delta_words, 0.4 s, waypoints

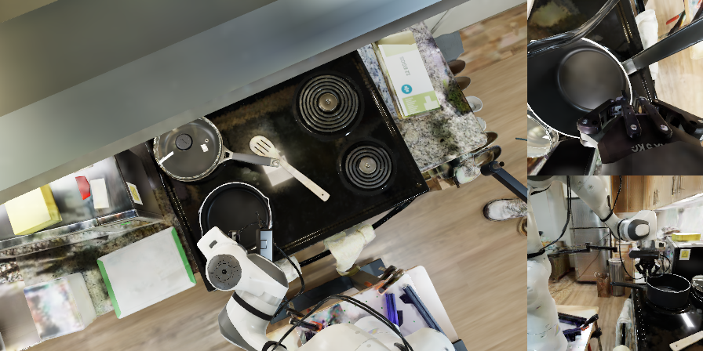R -79 1120 -59, 0 100 6, 0 6 -100, 16. Camera 1271, 0 99 14, 100 0 0

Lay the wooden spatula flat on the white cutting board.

R right 1 down 5 near 1 tipnear 1 open 28
